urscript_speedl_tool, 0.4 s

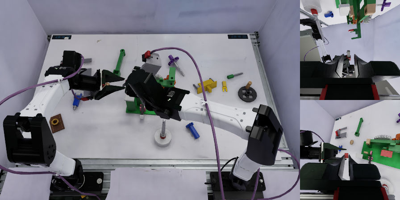R -91 693 460, -38 39 84, 84 52 14, 11. L -125 722 466, 84 52 14, -8 -15 99, 32. Camera 955, -2 88 48, 100 2 0

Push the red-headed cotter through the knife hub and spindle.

speedl(in_tool([0.000, 0.000, 0.000, 0.00, 0.00, 0.00]), a=5) # right
rq_move(255) # right
speedl(in_tool([0.004, 0.001, -0.046, -0.01, 0.00, 0.00]), a=5) # left
rq_move(159) # left
